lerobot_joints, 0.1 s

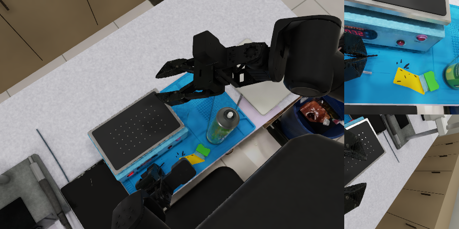R joints 4 -41 6 -144 -38 62 13, 398 -95 290, 54 61 -58, 74 -67 0, 43. L joints -21 36 -78 -125 -10 71 -16, 265 21 39, 31 -30 -90, -95 -7 -30, 1. Camera 167 44 939, 23 -18 -96, -62 -79 0
{"right_j1.pos": 4.1, "right_j2.pos": -40.9, "right_j3.pos": 6.4, "right_j4.pos": -144.3, "right_j5.pos": -37.9, "right_j6.pos": 62.4, "right_j7.pos": 12.6, "right_grip.pos": 45, "left_j1.pos": -20.9, "left_j2.pos": 36.1, "left_j3.pos": -78.4, "left_j4.pos": -124.8, "left_j5.pos": -9.8, "left_j6.pos": 71.3, "left_j7.pos": -15.8, "left_grip.pos": 1}

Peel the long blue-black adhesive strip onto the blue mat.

{"right_j1.pos": 4.1, "right_j2.pos": -40.9, "right_j3.pos": 6.4, "right_j4.pos": -144.3, "right_j5.pos": -37.9, "right_j6.pos": 62.4, "right_j7.pos": 12.6, "right_grip.pos": 45, "left_j1.pos": -22.5, "left_j2.pos": 30.8, "left_j3.pos": -81.4, "left_j4.pos": -122.8, "left_j5.pos": -12.4, "left_j6.pos": 74.9, "left_j7.pos": -16.0, "left_grip.pos": 0}
